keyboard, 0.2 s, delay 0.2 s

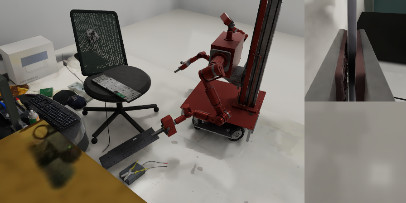R 260 1295 2472, -65 68 33, 47 2 88, 94. L 8 1288 1453, -86 31 -41, -28 -95 -13, 4. Base. Head 27 50. Camera 1497, 0 56 83, 100 0 0

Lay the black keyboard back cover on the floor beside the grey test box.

L> x4
